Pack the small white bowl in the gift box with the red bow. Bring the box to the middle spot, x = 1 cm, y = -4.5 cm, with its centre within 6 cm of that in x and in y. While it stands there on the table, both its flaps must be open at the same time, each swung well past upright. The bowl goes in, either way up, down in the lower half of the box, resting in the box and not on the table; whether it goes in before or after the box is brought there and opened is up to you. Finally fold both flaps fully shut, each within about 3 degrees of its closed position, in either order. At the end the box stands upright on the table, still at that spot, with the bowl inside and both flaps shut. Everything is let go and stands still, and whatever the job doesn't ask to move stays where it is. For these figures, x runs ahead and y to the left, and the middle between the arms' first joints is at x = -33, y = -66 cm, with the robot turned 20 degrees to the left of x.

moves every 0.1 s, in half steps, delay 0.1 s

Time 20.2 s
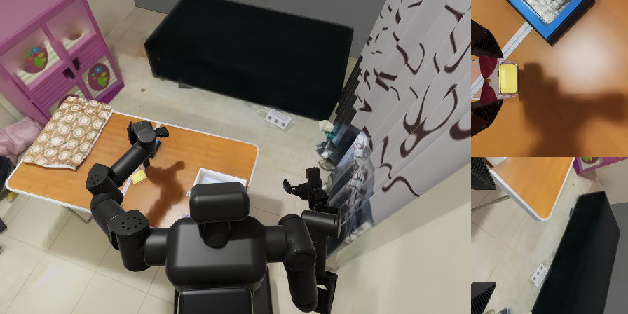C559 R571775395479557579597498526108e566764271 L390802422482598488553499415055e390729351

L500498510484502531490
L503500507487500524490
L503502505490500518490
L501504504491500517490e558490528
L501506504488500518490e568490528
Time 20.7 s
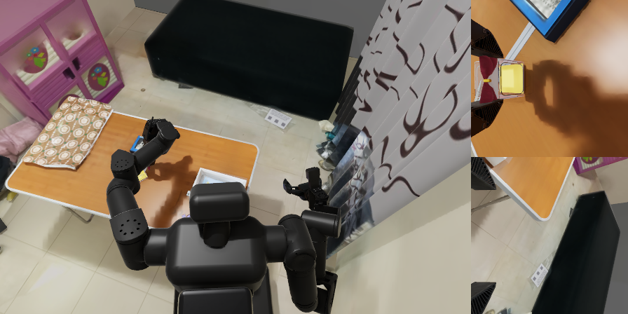C559 R571775395479557579597498526108e566764271 L392803423462589476552499415055e405726362

L498500508490500518490
L499500504496500511521
L498498500499500504521
L496500499500500500516
L498500500500500500506
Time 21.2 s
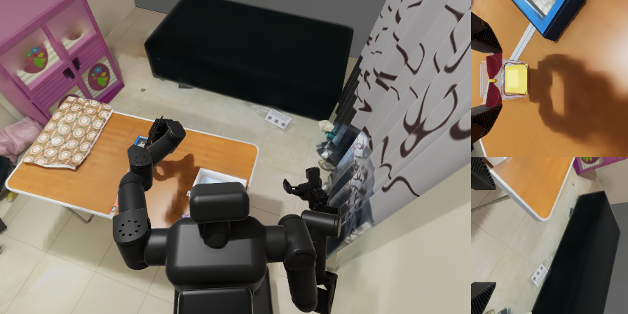C559 R571775395479557579597498526108e566764271 L392804424454584471552500415070e416725365

hold
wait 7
L474500485497500506500
L451502470494500511500
L449502470494500511500
L464512477
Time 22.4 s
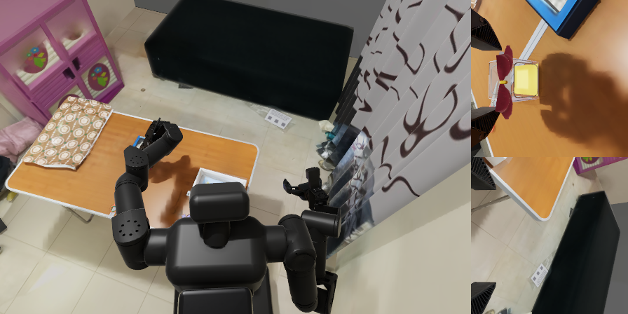C559 R571775395479557579597498526108e566764271 L387803421450581470553500415073e413726365

L473518482
L477518483e480488498
L482516486e485484501
L481504494
L485506493
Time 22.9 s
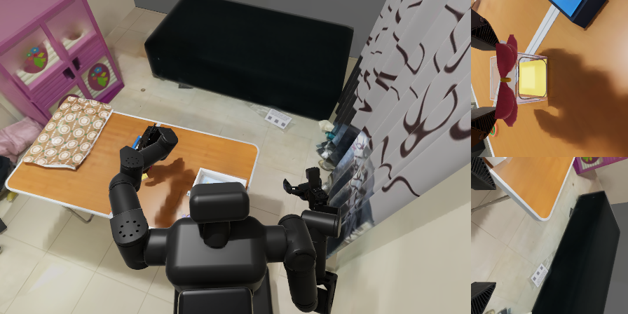C559 R571775395479557579597498526108e566764271 L379807416449580468552500415073e407725363

L491506496
L494508497
L496508497e503490505
L495510495e503490505
L494502501
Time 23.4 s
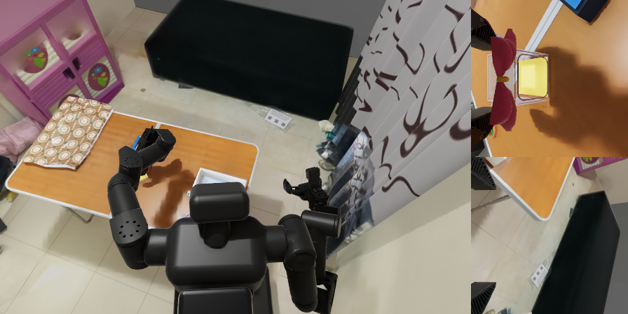C559 R571775395479557579597498526108e566764271 L378810414449580468553499415073e406724363

L498506500
L500506500500500500492
L500504500500500498492
L502502500500500498484
L500500500500500500484
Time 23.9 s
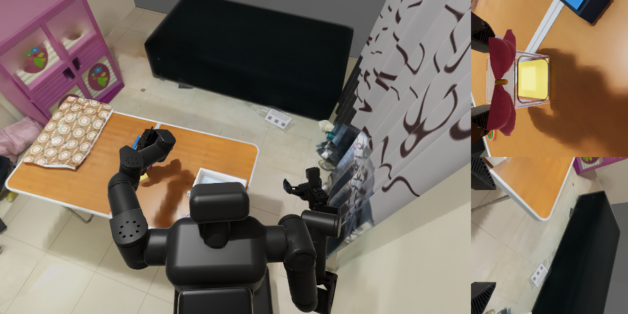C559 R571775395479557579597498526108e566764271 L377810414448580469552500415068e406724363

L502500500500500500484
L502502500500500500486
L502502500500500500490
L500502500500502500492
L500502500500502500492
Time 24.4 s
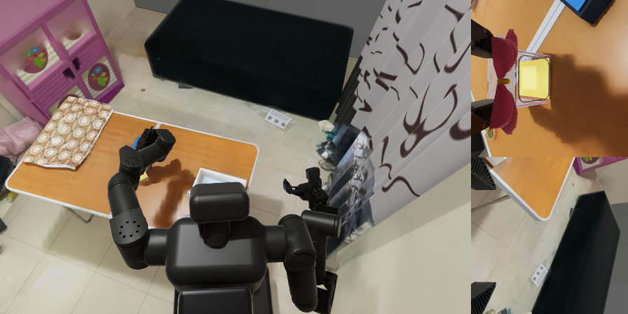C559 R571775395479557579597498526108e566764271 L376810414449580468553500415055e406724363

hold
hold
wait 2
L500494500507500485507
L500488498516500471500
L500484498521498465500
